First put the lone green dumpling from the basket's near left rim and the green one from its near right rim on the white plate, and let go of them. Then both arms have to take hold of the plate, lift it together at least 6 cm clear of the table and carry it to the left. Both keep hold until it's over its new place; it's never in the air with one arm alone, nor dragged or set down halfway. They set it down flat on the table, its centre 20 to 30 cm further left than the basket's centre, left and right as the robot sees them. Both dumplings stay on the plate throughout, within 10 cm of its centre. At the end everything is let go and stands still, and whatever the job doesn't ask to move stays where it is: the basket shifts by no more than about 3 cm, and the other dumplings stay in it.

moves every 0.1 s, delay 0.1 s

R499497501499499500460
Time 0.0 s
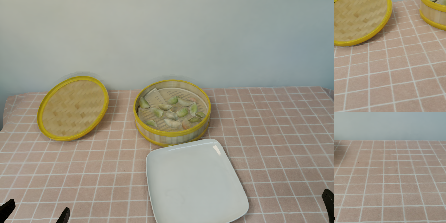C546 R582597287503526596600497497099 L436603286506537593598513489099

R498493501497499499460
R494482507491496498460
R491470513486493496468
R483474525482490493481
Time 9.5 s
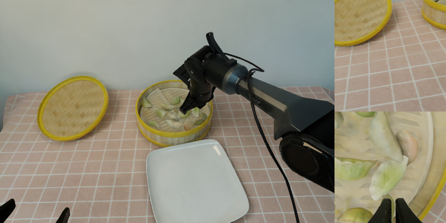C546 R522616366509591540575467558004 L436603286506537593598513489099

R499503500
R500503500
R500503499
R501503499
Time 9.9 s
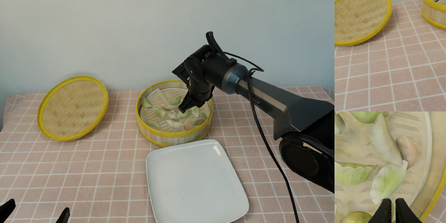C546 R522616366508591541575467557004 L436603286506537593598513489099

R501503499
R501503499
R500503499
R500503499
R501502499
R503502494499501499529
R505502489499501499529
R508499482498503499515
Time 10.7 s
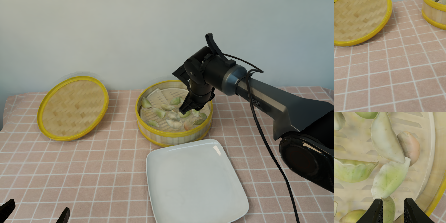C546 R522618365510592539575467557024 L436603286506537593598513489099

R509493478499504499500
R508490480500504499500
R507491483501503499500
R503492491
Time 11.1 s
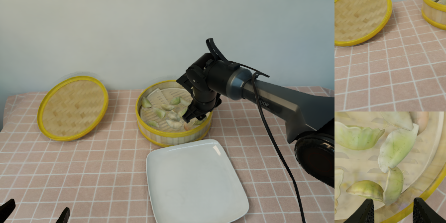C546 R525618357514592536576467556032 L436603286506537593598513489099

R501493497
R500493501
R500493501
R500492501
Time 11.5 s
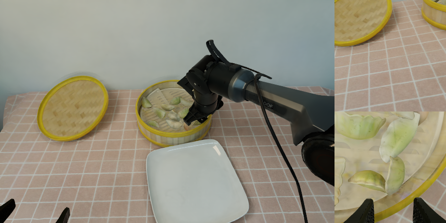C546 R526618356515592535577467555032 L436603286506537593598513489099

R500492501
R500494501
R500496501
hold
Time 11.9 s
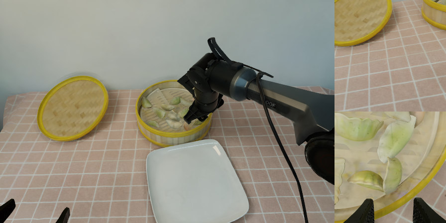C546 R526617356514592537577466554032 L436603286506537593598513489099

hold
hold
R499501502500501501509
R498502504500501501509
R495507511501503502505
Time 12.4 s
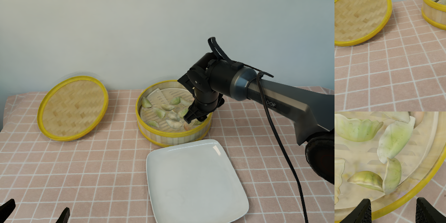C546 R526616356514592537577466554039 L436603286506537593598513489099

R492512519501504503500
R490518522500506503500
R491521523500506503500
R497521516498506502500
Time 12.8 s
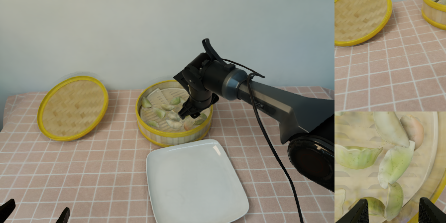C546 R522619362512591540580467551041 L436603286506537593598513489099

R501520509497505500500
R504520504495504499500
R504520501495503499500
R505517499495502499500
